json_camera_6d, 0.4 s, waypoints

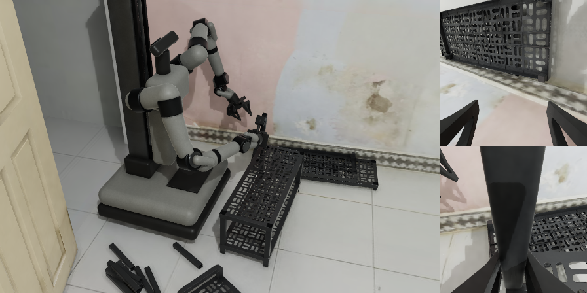R 199 -54 2101, 34 -21 91, 92 25 -29, 22. L 129 -158 2300, 56 77 32, -78 34 53, 66. Camera 1451, 0 -83 -56
{"right": {"position": [0.199, -0.054, 2.101], "rotation": [0.172, -0.944, -0.282, 0.923, 0.255, -0.289], "gripper": 0.022}, "left": {"position": [0.129, -0.158, 2.300], "rotation": [-0.294, 0.544, -0.786, -0.776, 0.344, 0.528], "gripper": 0.066}}

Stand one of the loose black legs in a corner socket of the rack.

{"right": {"position": [0.208, -0.061, 2.132], "rotation": [0.197, -0.942, -0.270, 0.924, 0.270, -0.269], "gripper": 0.008}, "left": {"position": [0.130, -0.158, 2.299], "rotation": [-0.294, 0.544, -0.786, -0.777, 0.343, 0.528], "gripper": 0.066}}
